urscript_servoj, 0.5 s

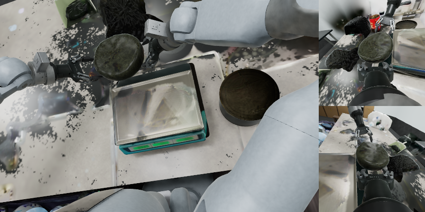R joints -133 -52 69 94 76 -2 -19, 563 -69 221, 33 63 -70, 94 -25 22, 82. L joints -44 -39 105 -94 -67 10 27, 565 118 216, 32 -58 -74, -94 -25 -21, 79. Camera 105 -226 867, 34 18 -92, -16 -96 -24
servoj([-2.3239, -0.9043, 1.2037, 1.6444, 1.3198, -0.0272, -0.3391]) # right
rq_move(50) # right
servoj([-0.7621, -0.6777, 1.8337, -1.6373, -1.1652, 0.1757, 0.4632]) # left
rq_move(58) # left

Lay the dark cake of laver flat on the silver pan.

servoj([-2.2394, -0.7450, 1.1749, 1.8627, 1.2349, -0.0500, -0.3176]) # right
rq_move(57) # right
servoj([-0.8031, -0.5999, 1.8004, -1.8789, -1.1563, 0.2567, 0.3695]) # left
rq_move(63) # left
